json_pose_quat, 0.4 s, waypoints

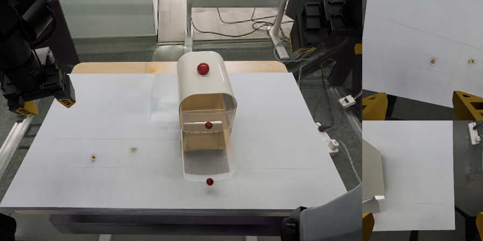R 274 -319 314, 46 -2 -89, -1 -100 1, 93. L 259 218 186, 18 2 -98, 29 -96 4, 57. Camera -124 -69 559, 67 2 -74, 1 -100 -1
{"right": {"position": [0.274, -0.319, 0.314], "rotation": [0.007, 0.972, -0.004, 0.236], "gripper": 0.093}, "left": {"position": [0.259, 0.218, 0.186], "rotation": [0.006, 0.985, 0.149, 0.091], "gripper": 0.057}}

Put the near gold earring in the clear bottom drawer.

{"left": {"position": [0.257, 0.193, 0.121], "rotation": [0.000, 0.971, 0.235, 0.033], "gripper": 0.048}}
